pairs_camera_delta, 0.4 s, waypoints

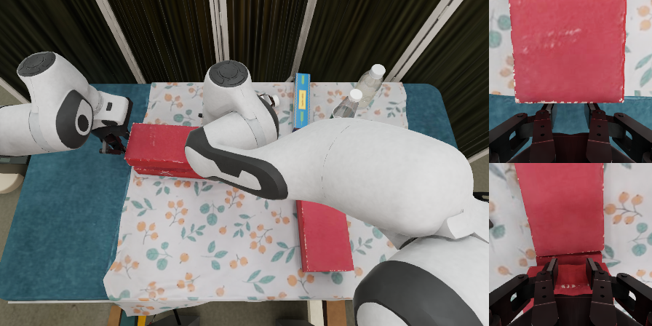R -73 -37 815, -14 37 92, -11 92 -39, 35. L -335 -57 824, 11 37 92, -7 93 -36, 35. Camera 852, 1 -38 -93

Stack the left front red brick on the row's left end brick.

R: position x=-20 y=+8 z=+18 rotation rx=+0.5 ry=-1.5 rz=-1.1 grip=-1 | L: position x=+22 y=+5 z=+19 rotation rx=-1.0 ry=+1.0 rz=-0.6
